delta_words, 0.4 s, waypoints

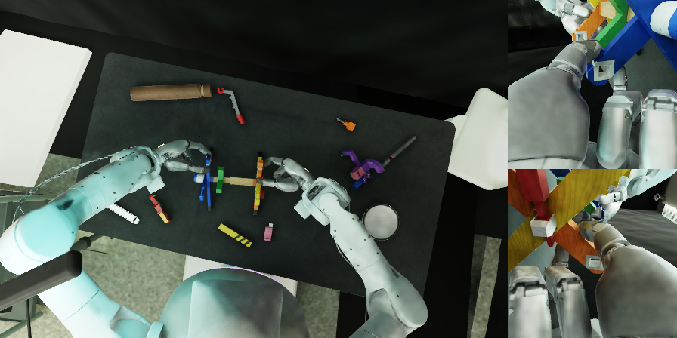R 14 1170 30, -97 22 -13, -5 -68 -73, 23, tips -48 -80 197, -46 -112 198, -27 -79 96, -7 -82 91, 12 -87 82. L -136 1150 60, 83 36 -42, 5 71 70, 27, tips -51 76 194, -50 115 195, -26 78 96, -7 82 92, 11 86 82. Camera 1287, 0 100 4, 100 0 0

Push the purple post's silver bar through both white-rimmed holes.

R left 9 near 3 cw 2 close 23t500500500i500501500r500500500 L left 7 away 2 cw 2 close 27t500500500m500500500r500500500
